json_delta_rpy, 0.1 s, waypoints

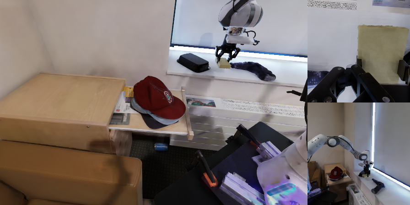R 562 -462 111, 0 -1 -100, 61 79 -1, 57. Camera 65 408 489, 63 -45 -63, -54 -84 6

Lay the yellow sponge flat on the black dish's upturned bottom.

{"arm": {"position": {"x": 65.8, "y": 43.8, "z": 52.3}, "rotation": {"roll": -0.2, "pitch": -0.3, "yaw": 20.1}, "grip": 0.45}}
